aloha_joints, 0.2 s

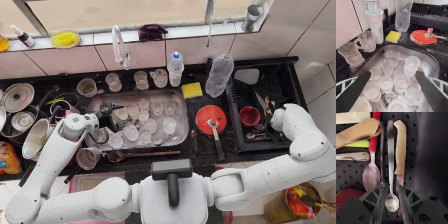R joints -105 45 54 -103 -146 16 -38, 259 -499 53, 0 2 -100, -100 -1 0, 18. L joints 26 6 -18 -119 -67 20 -40, 382 188 184, 39 -72 -57, -88 -47 0, 82. Camera -7 5 1182, 35 -1 -94, -8 -100 -1
[0.453, 0.105, -0.320, -2.085, -1.170, 0.343, -0.701, 1.00, -1.837, 0.783, 0.934, -1.796, -2.541, 0.284, -0.662, 0.22]

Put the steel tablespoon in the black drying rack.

[0.453, 0.105, -0.320, -2.085, -1.170, 0.343, -0.701, 1.00, -1.771, 0.845, 0.912, -1.806, -2.501, 0.326, -0.713, 0.28]
